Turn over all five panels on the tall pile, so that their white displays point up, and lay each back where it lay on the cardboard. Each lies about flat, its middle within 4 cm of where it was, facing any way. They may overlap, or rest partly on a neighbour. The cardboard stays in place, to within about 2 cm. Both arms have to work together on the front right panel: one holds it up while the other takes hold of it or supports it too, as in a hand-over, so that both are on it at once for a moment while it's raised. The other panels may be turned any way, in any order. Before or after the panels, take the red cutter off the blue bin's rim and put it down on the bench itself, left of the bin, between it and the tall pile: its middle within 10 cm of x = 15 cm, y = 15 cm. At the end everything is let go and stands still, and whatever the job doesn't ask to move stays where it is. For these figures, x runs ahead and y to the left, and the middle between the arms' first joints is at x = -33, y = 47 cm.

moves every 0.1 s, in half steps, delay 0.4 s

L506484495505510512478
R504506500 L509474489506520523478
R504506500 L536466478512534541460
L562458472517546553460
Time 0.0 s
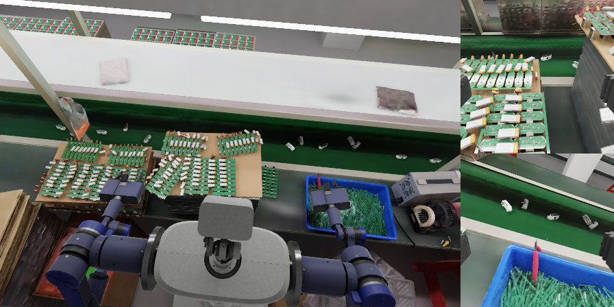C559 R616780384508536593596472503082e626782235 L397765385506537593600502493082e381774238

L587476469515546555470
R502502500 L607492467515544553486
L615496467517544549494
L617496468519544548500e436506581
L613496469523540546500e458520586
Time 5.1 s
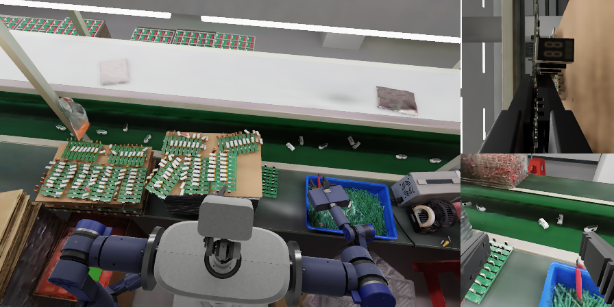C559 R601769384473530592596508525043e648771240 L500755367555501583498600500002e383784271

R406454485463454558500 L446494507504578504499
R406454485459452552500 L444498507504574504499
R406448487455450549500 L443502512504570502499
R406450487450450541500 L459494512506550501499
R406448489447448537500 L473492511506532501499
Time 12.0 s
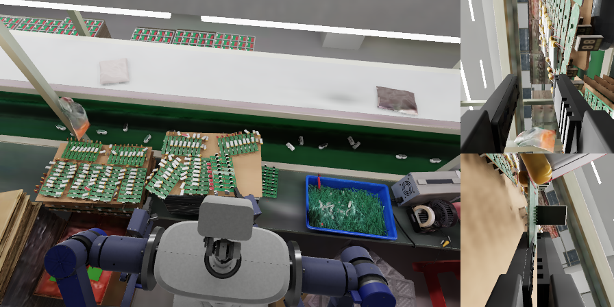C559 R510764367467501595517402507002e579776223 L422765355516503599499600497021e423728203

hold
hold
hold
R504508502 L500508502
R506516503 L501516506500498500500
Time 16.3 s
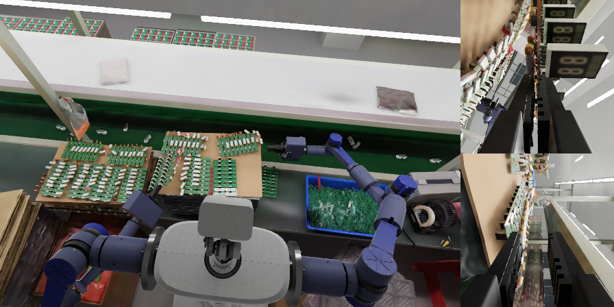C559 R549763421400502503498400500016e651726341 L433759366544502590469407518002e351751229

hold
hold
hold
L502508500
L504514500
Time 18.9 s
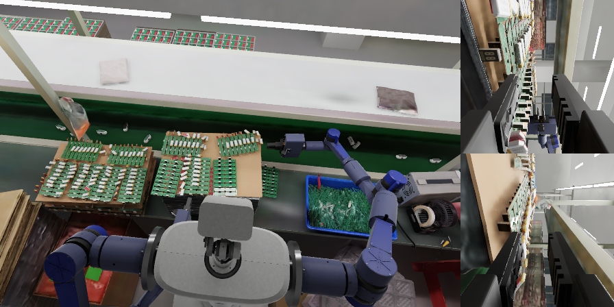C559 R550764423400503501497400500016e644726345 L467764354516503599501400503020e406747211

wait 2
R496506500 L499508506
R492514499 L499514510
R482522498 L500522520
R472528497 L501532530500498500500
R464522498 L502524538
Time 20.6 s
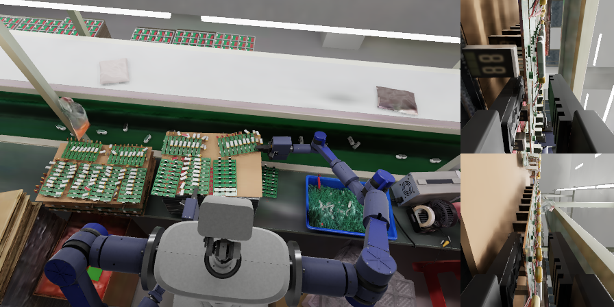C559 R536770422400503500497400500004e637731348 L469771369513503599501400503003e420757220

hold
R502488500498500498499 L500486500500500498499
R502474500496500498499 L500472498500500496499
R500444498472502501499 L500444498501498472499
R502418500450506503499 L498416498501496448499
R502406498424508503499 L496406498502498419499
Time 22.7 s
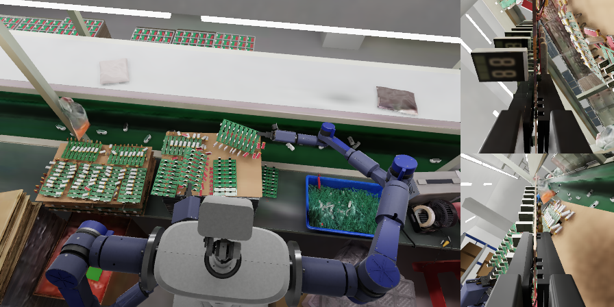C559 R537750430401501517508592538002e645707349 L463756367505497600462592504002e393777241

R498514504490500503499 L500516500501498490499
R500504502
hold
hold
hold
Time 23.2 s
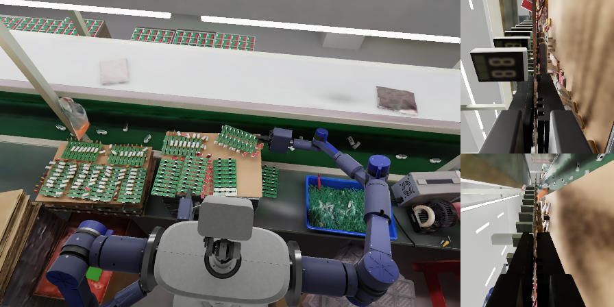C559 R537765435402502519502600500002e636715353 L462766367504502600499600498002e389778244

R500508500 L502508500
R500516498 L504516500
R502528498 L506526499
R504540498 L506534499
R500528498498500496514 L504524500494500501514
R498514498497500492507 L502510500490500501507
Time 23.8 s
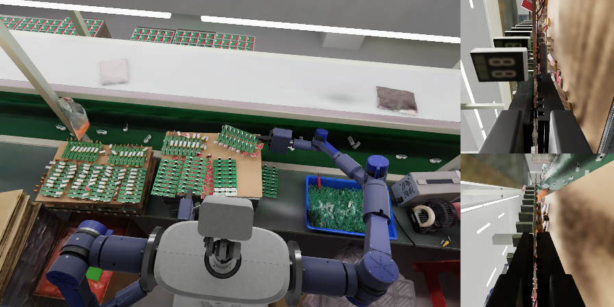C559 R537766435402501519501600500002e635717354 L462768367504501600499600499002e389779245

R498502500496500484508 L500500500482500500508
R500494500496500476506 L500496500476500500506
R512494499497500474500e511422509 L501498486476500498500
R524496498498500478500e507424507 L499500472478500498500
R545494490501500486500 L492490459490502499500
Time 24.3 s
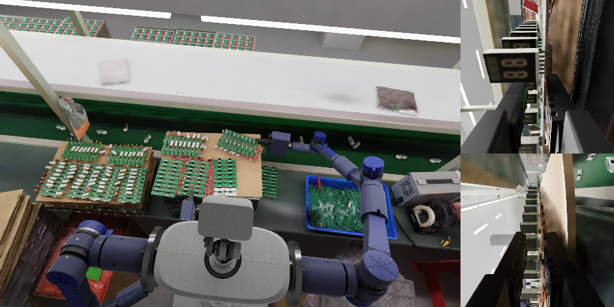C559 R537773434402508519507600497012e634716354 L463772367504509600498600491012e391777243

R565488486504498496500 L487478449500504498500
R587484481517496490509 L462462465500512500500
R600484476528494483509 L438448484498520500500
R612490475536490476510 L419448510498524500500
R614502473541488470507 L407456531496528500500
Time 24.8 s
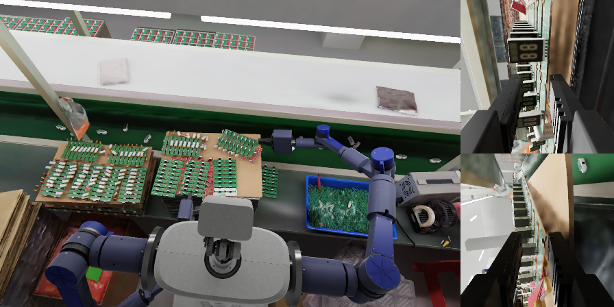C559 R545770433404522518522597497016e641700353 L462769359505521598499598479016e391770233

R614518471545486467508 L402468546496530498500
R610534469545482467505 L401476554498532498500
R612542471545478467508 L401480558500534500500
R610544471545476467506 L403482560500536502500
R608546471543474468508 L419486572502544504500
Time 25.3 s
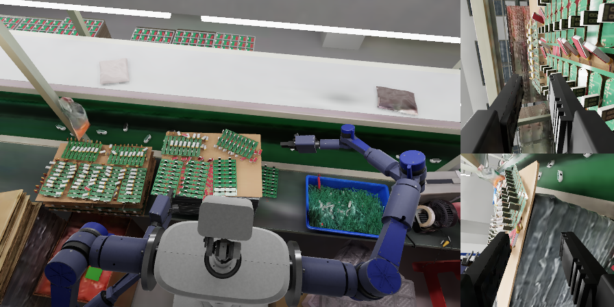C559 R574770425409538519542584535034e655691343 L440757363528525593493597476016e362758234

R608546471541470466505 L436490585504552502500
R606548470539470468507 L453494597506560497500
R606550470537470468506 L464496606508566495500
R596562475530472473505 L469492612509564493500
R551540487513486487500 L481492568506536495500
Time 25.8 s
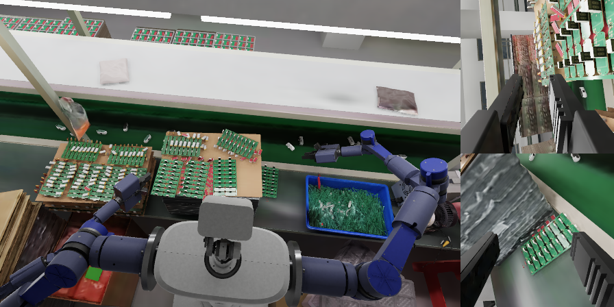C559 R603782417420557518549544575046e665689334 L417753382562523575486597481016e320736260

R549544487511488487500 L483482574510536495500
R557566486515486486500 L495518593505552489500
R551580485509490489500e502556500 L510528605507554487500
R531560489503496494500 L527534596505546485500
R514534495 L530536583503538486500
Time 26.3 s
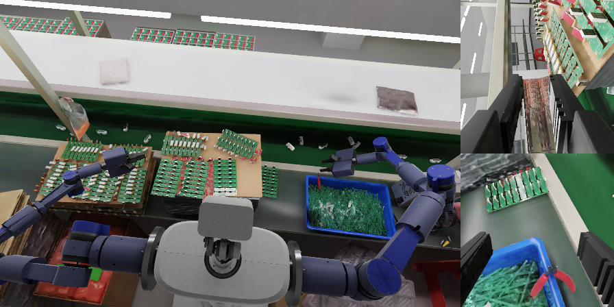C559 R624794412429568518536513592054e669692330 L410756404591517537485599492016e315732299

R504514498 L528522556503526490500
L519512530501516494500
L509502513500506498500
L503500506
L502500500
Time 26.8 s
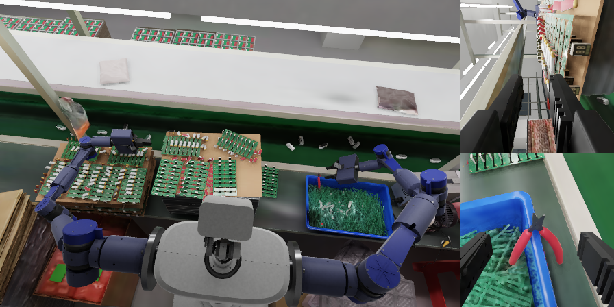C559 R633808410433572518533507594054e669700330 L414764427600505500495600500016e336747337

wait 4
R494506503498500500496 L506508499
R488510505498500500495 L510514499
R479518508498502500481 L520524496500498500500
R471526509498502500482 L528534495500496500500
R469528507498500500486 L536528496
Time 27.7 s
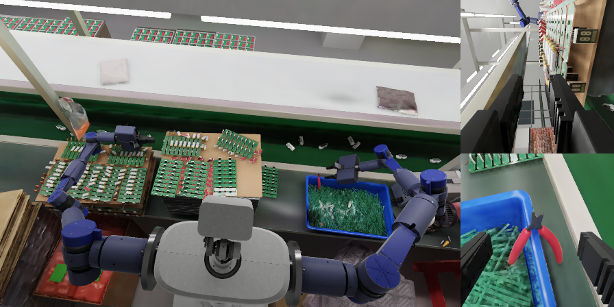C559 R633808410433572518533508594052e669700331 L415764428600504497496600500016e343748344

R473528507500500500492 L540518498
R480520506500500500488 L540510498
R490510503500500500490 L540502498
R494504501500500500475 L528500499
R496504500500500500478 L514500501
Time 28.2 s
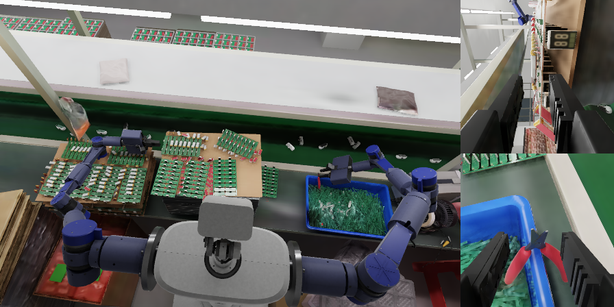C559 R626815412433572517534509594030e666703334 L423771428600504499496600500016e344751343

R500502500500502500485 L508500499500498500484
R500500500500500500486 L504500500500498500484
R500502500500500500486
hold
hold
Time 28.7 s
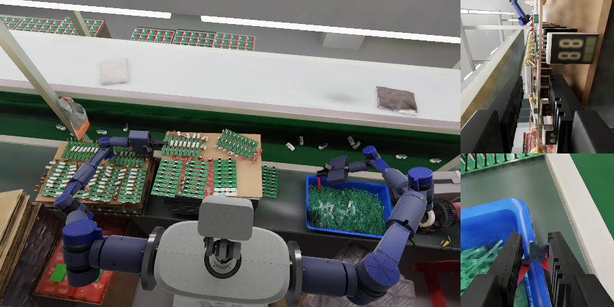C559 R624816412433572517534509593015e665705335 L430771428600504499496600501003e346753343

hold
R498488502 L500490500
R496478500 L500478498498500500499
R488450499500500496490 L498458500474500499499
R484424504497500492490 L498442500452500499499
R469418495496496482490 L498440502428498499499
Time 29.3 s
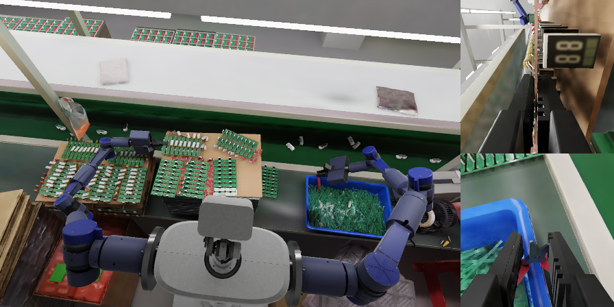C559 R624816412433572518535509593015e665702334 L430770428600504500496600500002e345752343

R459418488497494472490 L500444502403496497499
R437444472498488464490 L500454502397498498499
R411474456498482458490 L498464502396498500499
R400496445496480458490 L498472502398498500499
R403516435496478458490 L498478502396498500499
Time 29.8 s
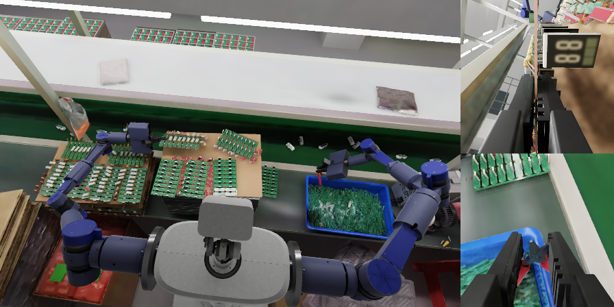C559 R617798411442580514535509593015e662684335 L430758427600503499497583444002e341747343

R409534437498478462490 L498488502396498500499
R419554428496476464490e325464559 L498494502398498500499
R432566440497480470490e326494553 L498500502396498500499
R444578443497484474490 L498510502396500500499
R466588459498490480490 L500522502398500502499
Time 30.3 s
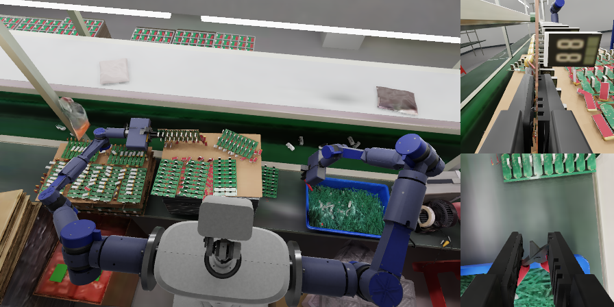C559 R593799396475597504521501598015e634660347 L430752428600502499499493400002e337741344

R477590474499494486490 L500530502396498502499
R490568485497498492490 L500542502408498501499
R495546488498496496490 L498552502418500500499
R499522494 L500544500444500499499
R500506498 L502532500470500501499
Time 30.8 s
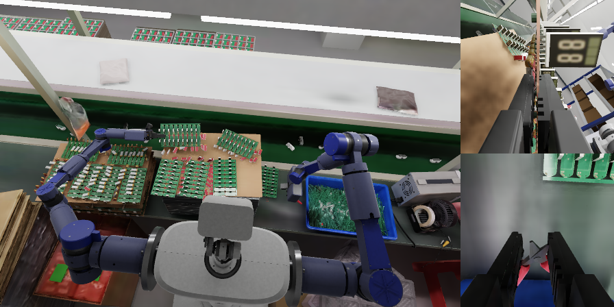C559 R581822382496600500511500599015e596662358 L429758428600503498502407463002e337738346

L500514500488500499499e501492506
Re490500499 Le496488504
Re490498499
hold
hold
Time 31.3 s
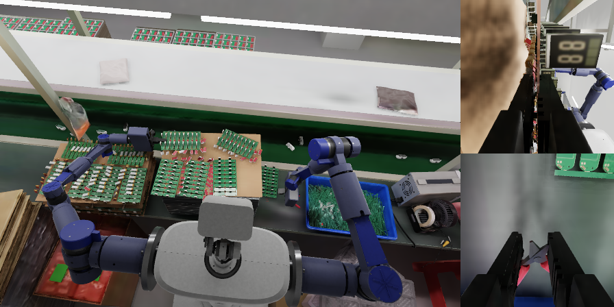C559 R581826382498600500510500600015e590668360 L430767428600503497503400500002e339738348

hold
hold
hold
hold
R500510500 L500508500
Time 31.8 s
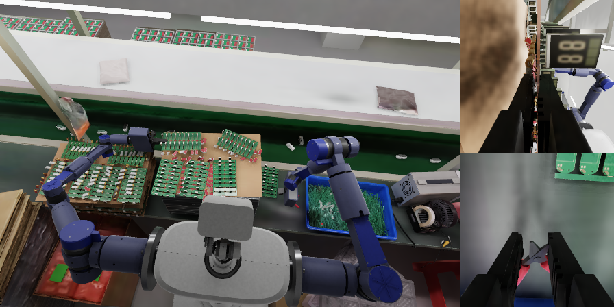C559 R580826382498600500510501600015e589669360 L429767428600502498502400500002e339738349

R500520500 L500518500
R500536498 L500528500
R500548500500502498490 L500534500498500502499
R500546498 L502522500499500508514
R500542498500500498490 L504506500501500512508
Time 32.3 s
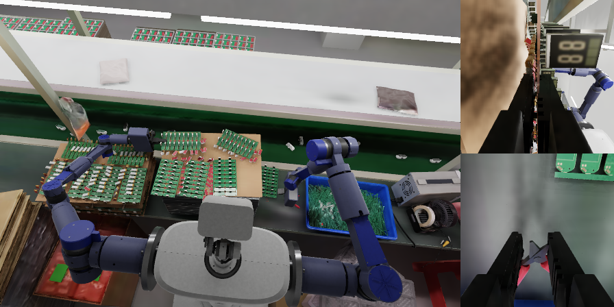C559 R581828382498600500510501600015e588671361 L429768429600502498502400499002e340738349

R502528498 L500496500500500520508
R500516498 L494494501501500528500e466440503
R500504500500498498514 L478494502502500522500e470442503
R500494500500498498510 L460494504502498516500
R500470500500500502506 L448478503501498506505
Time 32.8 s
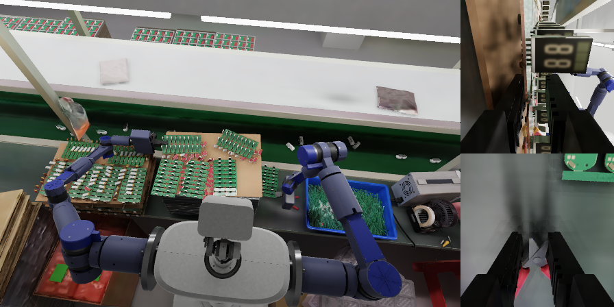C559 R580839382499600500511500599015e584679362 L430772428599512497512401500012e339736349

R498448500501502506500 L440466502500500496505
R498426502501500510500 L456466502
R502412502501500512500e560420480 L474470501
R502432504501502512500e550440481 L488482501e492476503
R500454504501502508500 L496496500e497478506
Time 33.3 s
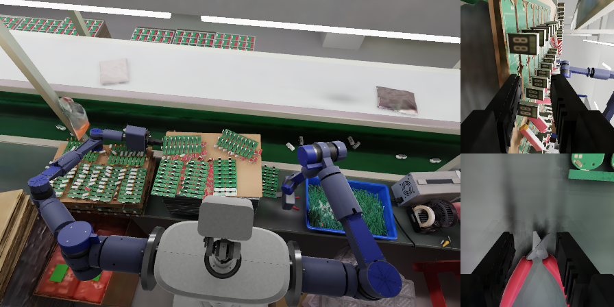C559 R580832382497600500510500600025e588674361 L418767428598522498522402499020e332725348

R500476502
R502494500
hold
hold
hold
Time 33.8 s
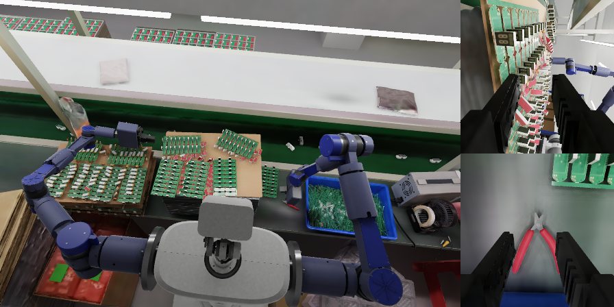C559 R580819382490600501510500600025e597663358 L415763428598521498521402499020e331722348

hold
hold
hold
hold
hold
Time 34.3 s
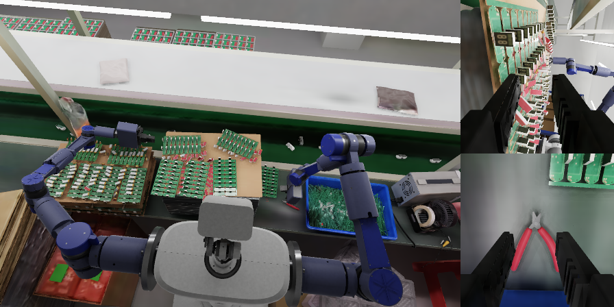C559 R580819382490599501510500600025e597662358 L415763428598521498521402499020e331722348

hold
hold
hold
hold
hold
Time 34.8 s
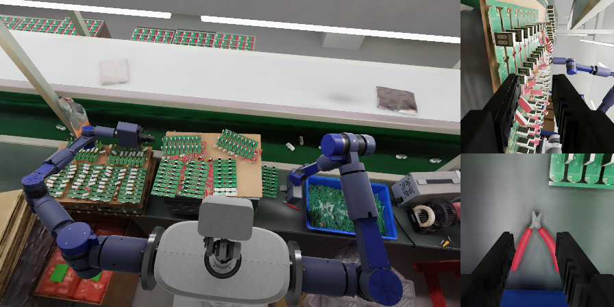C559 R580819382490599501510500600025e597662358 L415763428598521498521402499020e331722348

done
